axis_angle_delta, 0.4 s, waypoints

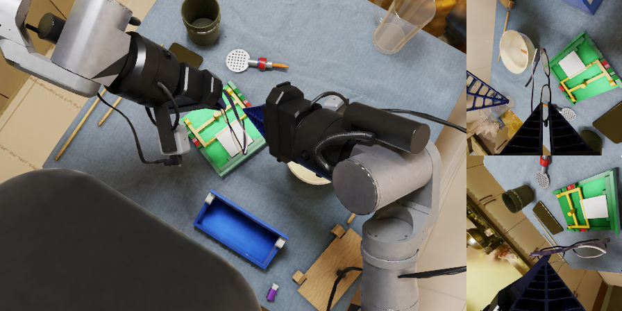R 346 21 225, 17 69 -71, -60 -50 -62, 0. L 332 72 195, 22 -51 -83, -41 73 -55, 10. Camera 167 -56 904, 14 9 -99, 52 -85 0

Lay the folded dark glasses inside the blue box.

right position: 0.1 -0.3 0.3; rotation: -0.05 -0.96 -0.26 0.4
left position: -1.3 -0.8 0.1; rotation: -0.67 0.70 -0.27 3.8; gripper: 0.0
